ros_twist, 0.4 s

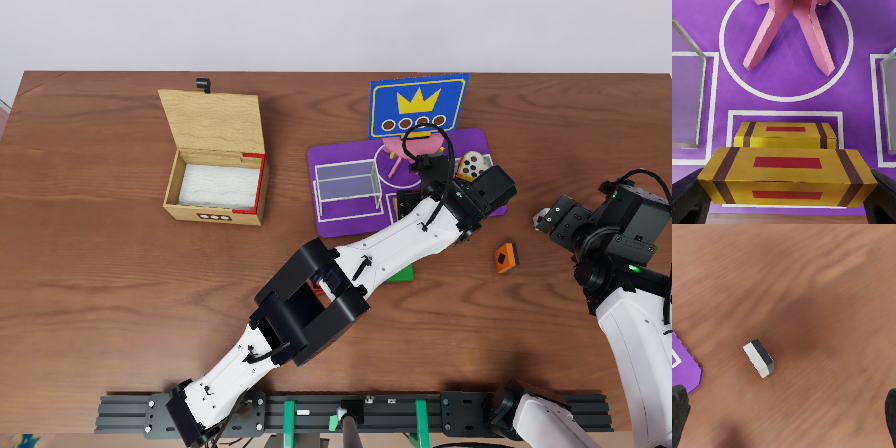R 307 -395 158, 58 -41 -71, -57 -82 1, 93. L 385 -134 85, 59 8 -81, 14 -99 0, 71. Camera 67 36 793, 35 -1 -94, 0 -100 1

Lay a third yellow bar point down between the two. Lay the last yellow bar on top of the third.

right_twist: {linear: {x: -0.001, y: 0.000, z: -0.006}, angular: {x: 0.01, y: 0.02, z: 0.00}}
right_gripper: {position: 0.094}
left_twist: {linear: {x: 0.002, y: 0.001, z: -0.023}, angular: {x: -0.01, y: 0.01, z: 0.01}}
left_gripper: {position: 0.030}
